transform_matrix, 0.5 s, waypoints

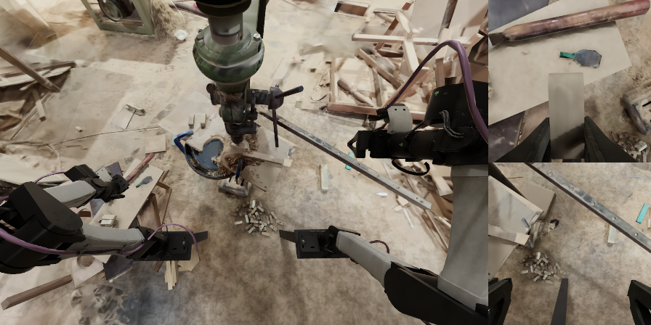R 271 -353 300, 45 1 -89, -1 -100 -1, 90. L 225 542 -17, 26 25 -93, 70 -72 1, 22. Camera 64 3 720, 35 -1 -94, -1 -100 1
right matrix: 0.891 -0.008 0.453 0.271 -0.013 -1.000 0.007 -0.353 0.453 -0.012 -0.891 0.300; gripper: 0.090
left matrix: 0.669 0.695 0.263 0.225 0.651 -0.719 0.246 0.542 0.359 0.007 -0.933 -0.017; gripper: 0.022

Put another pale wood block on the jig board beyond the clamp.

right matrix: 0.891 -0.008 0.453 0.271 -0.012 -1.000 0.007 -0.352 0.453 -0.012 -0.891 0.300
left matrix: 0.854 0.422 0.306 0.375 0.398 -0.907 0.139 0.441 0.336 0.003 -0.942 0.073; gripper: 0.000
